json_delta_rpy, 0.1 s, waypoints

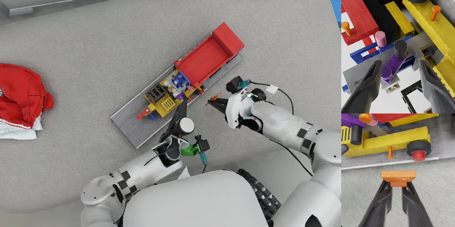R 295 -135 83, 50 59 -63, 43 -81 -40, 9. L 292 -52 84, 79 -43 -43, -22 44 -87, 33. Camera 204 9 1023, 9 -3 -100, -22 -97 1

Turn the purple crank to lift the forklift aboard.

{"right": {"position": {"x": 0.0, "y": 0.5, "z": 0.5}, "rotation": {"roll": -0.1, "pitch": 0.0, "yaw": 0.0}, "grip": 0.00}, "left": {"position": {"x": 5.1, "y": -1.1, "z": -2.2}, "rotation": {"roll": 0.2, "pitch": -0.1, "yaw": -0.2}, "grip": 0.54}}
